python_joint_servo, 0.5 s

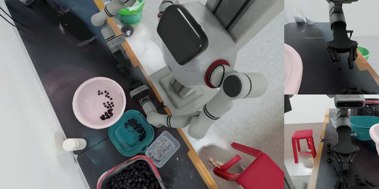R joints 17 92 -114 -35 -60 -85 47, 220 -172 50, -1 87 -50, 100 1 0, 23. L joints -28 -120 130 47 66 49 -67, 218 -115 28, -6 -88 -47, -100 7 1, 0. Camera 346 219 1046, -13 -22 -97, -86 50 0
right.servo_j([0.289, 1.600, -1.998, -0.610, -1.049, -1.476, 0.819])
right.gripper.move(0.023)
left.servo_j([-0.490, -2.102, 2.268, 0.816, 1.152, 0.847, -1.174])
left.gripper.move(0.000)

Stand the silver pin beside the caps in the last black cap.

right.gripper.move(0.022)
left.servo_j([-0.510, -2.093, 2.315, 0.796, 1.074, 0.828, -1.134])
left.gripper.move(0.006)
